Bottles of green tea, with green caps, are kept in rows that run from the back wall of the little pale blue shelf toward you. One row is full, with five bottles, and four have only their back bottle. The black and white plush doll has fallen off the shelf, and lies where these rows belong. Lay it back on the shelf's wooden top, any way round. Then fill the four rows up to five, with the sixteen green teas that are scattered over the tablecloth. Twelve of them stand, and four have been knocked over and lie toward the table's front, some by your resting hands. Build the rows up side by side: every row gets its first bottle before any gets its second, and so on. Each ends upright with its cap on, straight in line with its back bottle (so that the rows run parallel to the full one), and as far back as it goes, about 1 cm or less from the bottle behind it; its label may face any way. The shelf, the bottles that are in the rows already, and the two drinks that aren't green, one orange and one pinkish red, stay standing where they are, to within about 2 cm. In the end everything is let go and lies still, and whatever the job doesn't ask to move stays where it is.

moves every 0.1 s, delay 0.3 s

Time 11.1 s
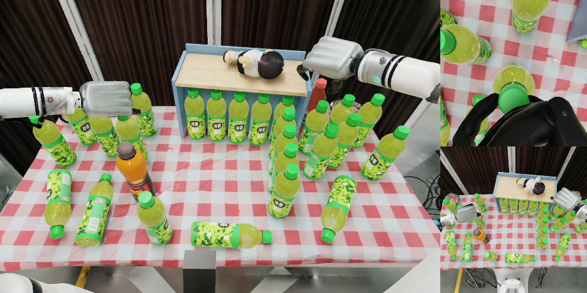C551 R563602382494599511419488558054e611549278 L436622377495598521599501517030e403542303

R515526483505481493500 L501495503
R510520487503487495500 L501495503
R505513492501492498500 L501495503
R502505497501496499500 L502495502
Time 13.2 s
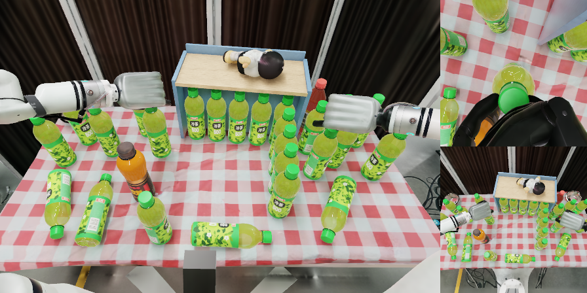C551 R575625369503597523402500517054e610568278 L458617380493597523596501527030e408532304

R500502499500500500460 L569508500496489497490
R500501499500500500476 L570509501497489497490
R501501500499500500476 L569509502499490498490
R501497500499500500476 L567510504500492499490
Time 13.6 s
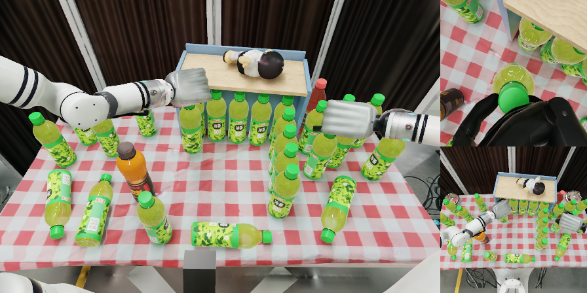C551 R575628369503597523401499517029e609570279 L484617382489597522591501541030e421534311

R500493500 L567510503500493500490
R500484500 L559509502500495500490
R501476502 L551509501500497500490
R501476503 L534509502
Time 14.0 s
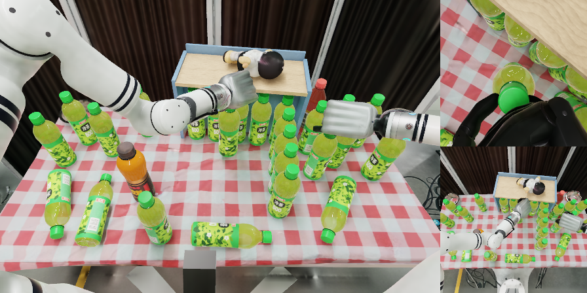C551 R575628368503598521401500517029e609569279 L511621384488598518584500554030e451537316

R500480503 L522507501
R500488503 L509504502
R500492503 L503500502
R500495503 L500499502
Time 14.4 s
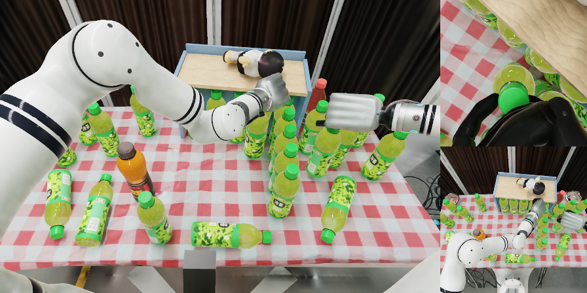C551 R575622368504598521401501516029e610566278 L530624385488598517582500558030e469542313

R499495503 L500498503
R499495503 L500498503
R499495502 L499498502
R500496502 L500499501
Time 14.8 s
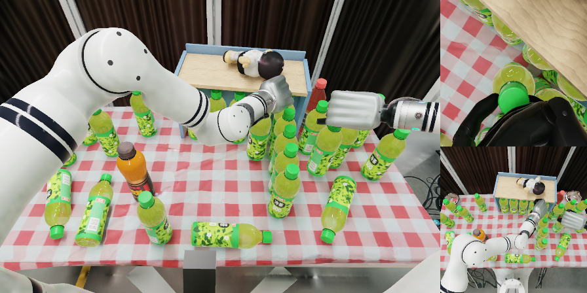C551 R576621368504598521401501517029e611565277 L531625385488598516582500558030e471544312

R500497501
hold
hold
hold
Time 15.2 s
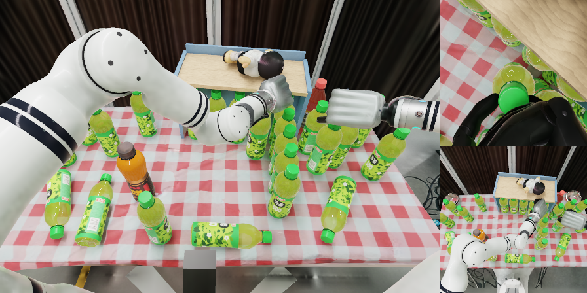C551 R576620368504598522401500517029e611565277 L531625385487598518582500557030e471544312

hold
L501502501500499500490
L502503503500498500490
L502507503500497500490
L503510503499497500490
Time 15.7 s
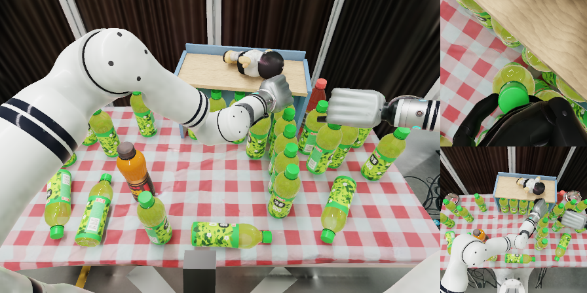C551 R575619369503598522401500517029e611564277 L531625385487598518582500557030e472544312

R498493501 L502510502
R497486502 L501508500
R493468505 L499505500500499500528
R490455507 L499502500500499500528
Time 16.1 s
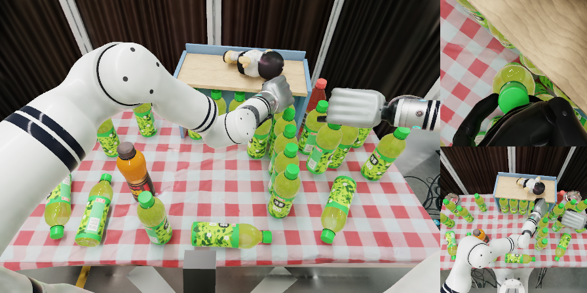C551 R575619369503598521401500517029e611563277 L532627387487598517580500560030e474547311

R486443510 L497493501500499500518
R486440510 L495491497499500500506
R484439510 L480481497
R481440510 L466474496
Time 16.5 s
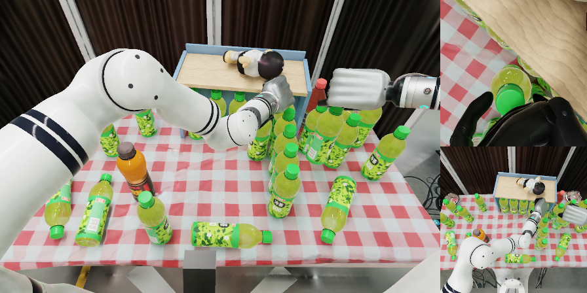C551 R572605370503598521401499517029e612556277 L533627388487597518579499561044e474547311

R472447509502498499490 L452471501
R465452508 L445474502
R453468503 L440481506499498500500
R446481500 L439486510
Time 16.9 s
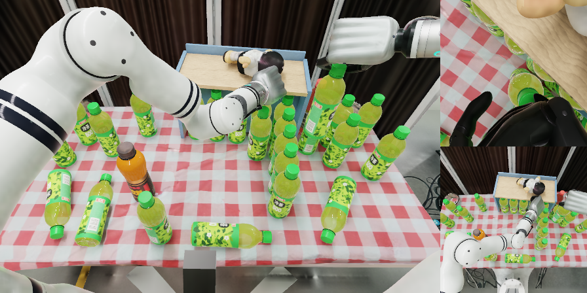C551 R564581374503598521401499517029e610542279 L523618387487597519580499561046e466537313

R442499497 L439492513
R443509498 L439495514498498501500
R446522501501499498490 L439496515
R448528504 L440497515
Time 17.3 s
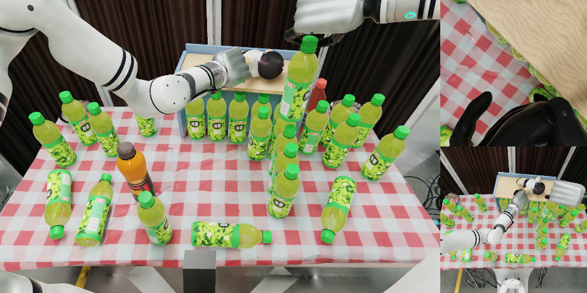C551 R543570374502598521401499515029e606534282 L500609390487597519579498562046e447527314

R456540508 L438500516
R463547512 L439502516499499501500
R477556516 L440510516
R486559518 L441517516
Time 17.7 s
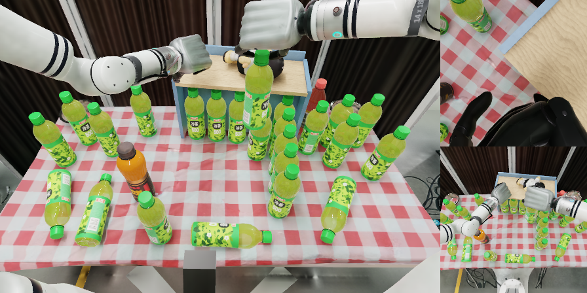C551 R521579374503598522401500514029e601536289 L476605398487597518578499563046e428527311

R495561520500500500490 L447529513
R500561519 L455534511499498503500
R501537511 L472526506499499502500
R501529507 L485517502
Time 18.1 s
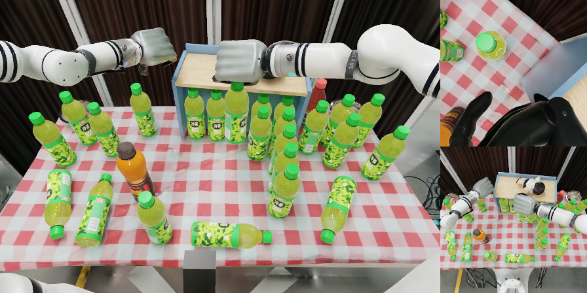C551 R511601380503597523401500513029e595550299 L453607406488597519577498563046e410537307

R502532511 L492510504501503504500
R505533510 L494510501
R502523506 L499507498
R499509503 L501504498
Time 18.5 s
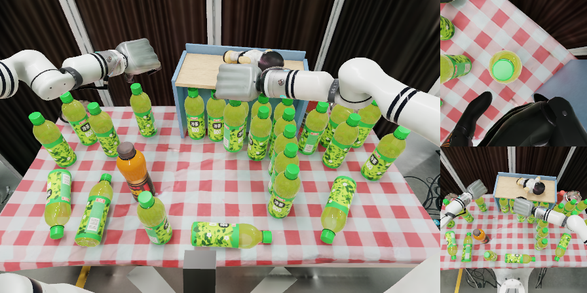C551 R512617385503597523401500513029e591566301 L443615410486597518576499565046e406546306

R499504500 L500504498
L500504498
L500504498
L500504498
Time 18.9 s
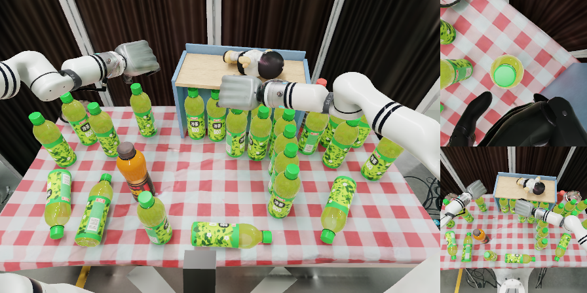C551 R513624387503598522401500514029e588573301 L442616410485597519577500564046e407546307

L500502498
hold
hold
hold
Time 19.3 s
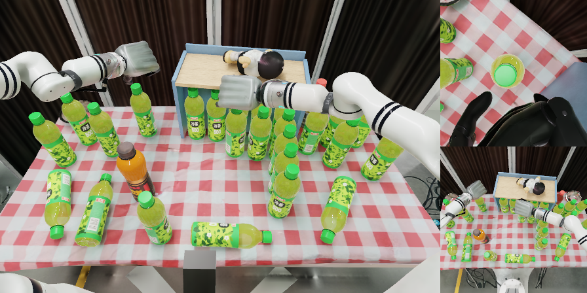C551 R513625387503597522401500513029e588573301 L442617410485597518577500564046e407547307

hold
R501501502 L496503502
R502503504 L492506504
R503506505 L489514505
R503509506500500501490 L489519506
R501508504 L493521503
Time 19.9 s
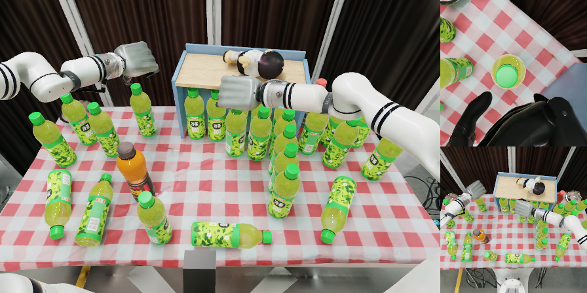C551 R513625388503597523401500513029e587573301 L440618410486597517576500565046e408547307

R500506501 L499519501
R500502500500500501528 L502515500
R500501500500500501528 L502512499
R502493499499500500517 L502506499500501500460
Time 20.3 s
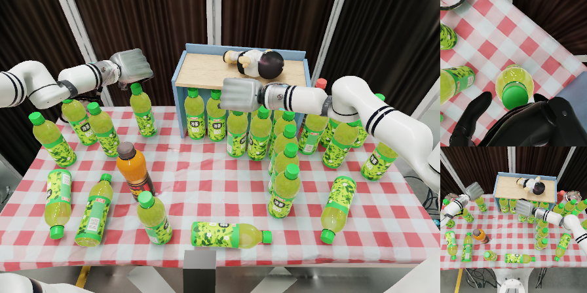C551 R514628390503597523401500513029e585576301 L436625412485597518576500565046e410552309

R503489497499500499506 L501503499500500500460
R515477493500501499500 L499501500499500500476
R527472487500503499500 L500501500499500500476
R548477487500507498500 L500497500500501501476
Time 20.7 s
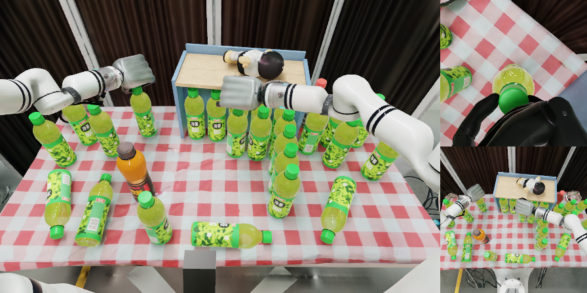C551 R514625390501597523401498513045e587575301 L436628412485597518577500564030e411555309

R560484487500509498500 L500493499
R568492490499510498500 L500484500
R567494492499510499500 L500476502
R566499491499511500500 L500475504
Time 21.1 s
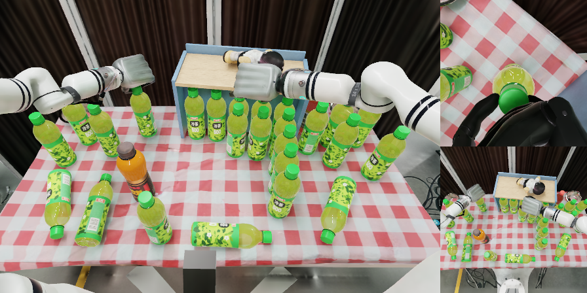C551 R526614385503597523402498519045e598567295 L436628412486598517577500564030e411554309

R566502491499511500500 L502480504
R566506491499510499500 L502488503
R567508492499510499500 L502492503
R562513493498509500500 L501496502
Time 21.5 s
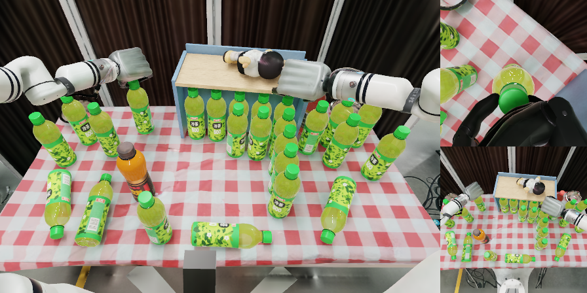C551 R553611382506597522406499534045e608564282 L436622411485598516577501564030e410549309

R557516494498508500500 L502496502
R538515495498505500500 L502495502
R524514496499503501500 L502495502
R509509497 L501497502
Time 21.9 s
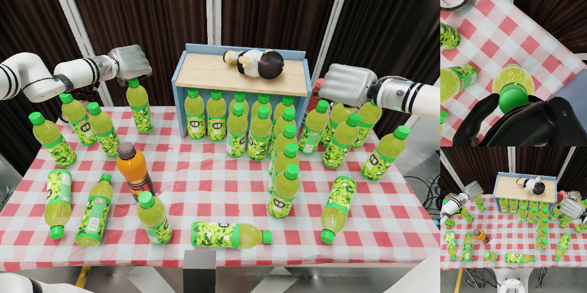C551 R579614380511597521411500546045e613566273 L436621412485598516576501564030e410547309

R504507497
R500503497
R501504497
R501504498
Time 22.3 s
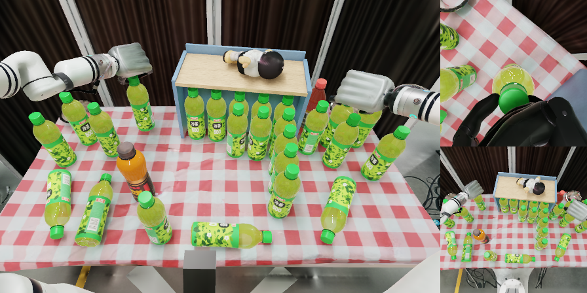C551 R587617380511597521413499549045e613569271 L436619412486598517577500564030e410547309

R502504498
R501503498
R500503498
R500502499
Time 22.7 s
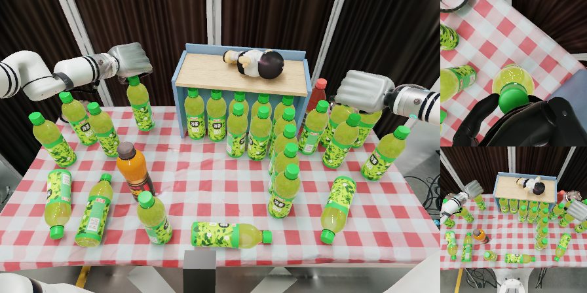C551 R587617380511597521413499549046e613569271 L436620412486597517577500564030e410547309

hold
hold
hold
R504503500 L504496496
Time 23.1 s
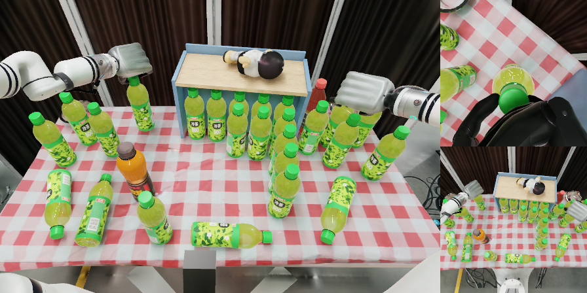C551 R587618379511597520413499549046e612569271 L436620412486597517577500564030e410547308

R508505501 L508492493
R513511502500501500500 L517484484
R514516503 L524479475
R510518501 L531482473499501496490
R503509501 L522491476497499495490
R501508501 L527491472498498496490e519457505
